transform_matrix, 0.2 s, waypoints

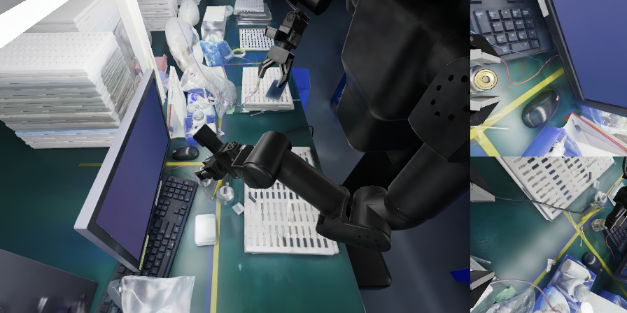R 188 -308 203, 38 37 -85, 71 -71 0, 81. L 435 4 80, 61 -36 -71, -50 -86 0, 42. Camera 334 431 681, -1 -62 -78, -100 3 -1
right matrix: 0.600 0.706 0.376 0.188 0.599 -0.708 0.374 -0.308 0.530 0.000 -0.848 0.203; gripper: 0.081
left matrix: 0.612 -0.503 0.611 0.435 -0.352 -0.865 -0.358 0.004 0.708 0.004 -0.706 0.080; gripper: 0.042

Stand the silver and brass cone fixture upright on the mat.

right matrix: 0.601 0.706 0.375 0.188 0.598 -0.708 0.374 -0.308 0.530 0.000 -0.848 0.203
left matrix: 0.608 -0.504 0.614 0.435 -0.356 -0.864 -0.356 0.004 0.710 -0.002 -0.705 0.080; gripper: 0.000
